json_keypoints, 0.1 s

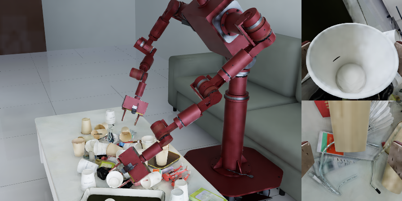R 405 -220 104, 44 19 -88, 89 -24 39, 74. L 631 331 85, 78 -18 -61, 36 -66 66, 74. Camera 964 1673 955, -33 -88 -34, -94 35 0
{"right": {"points": [352.4, -242.3, 209.3, 363.1, -208.3, 85.4, 446.6, -230.9, 122.1]}, "left": {"points": [538.4, 352.3, 157.9, 648.3, 300.0, 115.8, 614.5, 362.0, 54.5]}}

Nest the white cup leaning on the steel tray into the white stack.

{"right": {"points": [350.8, -240.4, 209.1, 361.0, -205.6, 85.4, 444.7, -228.3, 121.6]}, "left": {"points": [541.0, 352.4, 157.6, 650.5, 303.0, 113.8, 618.1, 361.0, 56.0]}}
